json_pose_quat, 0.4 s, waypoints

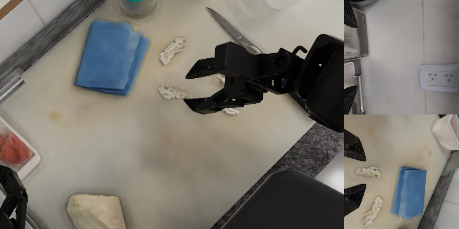R 349 -177 58, 54 45 -71, 65 -76 0, 43. L 487 232 195, 96 -13 -24, -13 -99 -1, 95. Camera 170 41 1065, 16 -15 -98, -69 -72 0
{"right": {"position": [0.349, -0.177, 0.058], "rotation": [0.130, -0.868, -0.318, -0.359], "gripper": 0.043}, "left": {"position": [0.487, 0.232, 0.195], "rotation": [0.037, 0.787, -0.055, 0.614], "gripper": 0.095}}

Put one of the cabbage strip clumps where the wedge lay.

{"right": {"position": [0.365, -0.158, 0.036], "rotation": [0.129, -0.867, -0.320, -0.359]}}
